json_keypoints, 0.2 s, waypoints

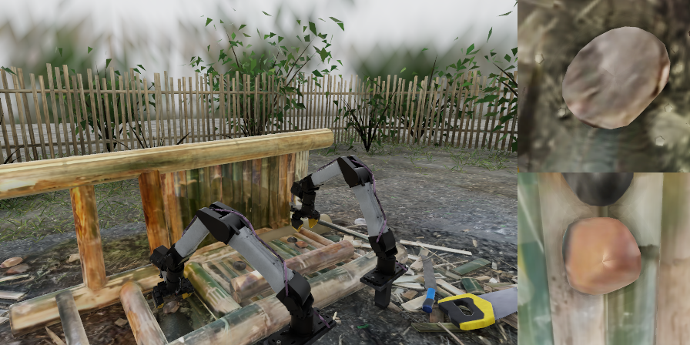R 426 -257 200, 17 -3 -99, -9 -100 1, 79. L 496 395 64, 37 -4 -93, -8 -100 1, 84. Camera -466 773 781, 75 -62 -22, -64 -77 0
{"right": {"points": [406.2, -253.3, 318.3, 430.9, -207.2, 199.3, 421.8, -306.2, 200.7]}, "left": {"points": [451.6, 398.9, 175.5, 492.0, 342.7, 64.5, 500.6, 446.3, 63.9]}}

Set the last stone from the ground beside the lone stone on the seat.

{"right": {"points": [407.7, -252.9, 318.1, 431.2, -207.2, 198.8, 422.3, -306.4, 200.6]}, "left": {"points": [454.7, 398.2, 178.9, 497.6, 340.8, 69.5, 507.1, 444.6, 68.3]}}
